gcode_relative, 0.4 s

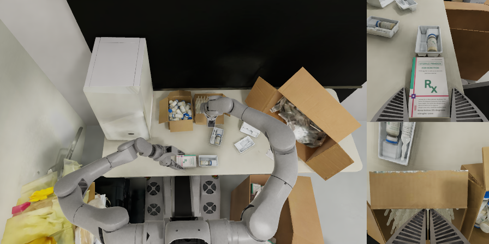R 661 -148 117, 42 -1 -91, 2 100 -1, 4. L 391 0 24, 0 -64 -77, -100 0 0, 81. Camera -6 22 1335, 44 -2 -90, -2 -100 1

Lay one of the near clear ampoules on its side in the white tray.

T1 G91 G1 X-0.2 Y0.9 Z66.5 A0.0 B0.0 C0.0 S0.0
T2 G91 G1 X0.0 Y0.0 Z0.0 A0.0 B0.0 C0.0 S77.3
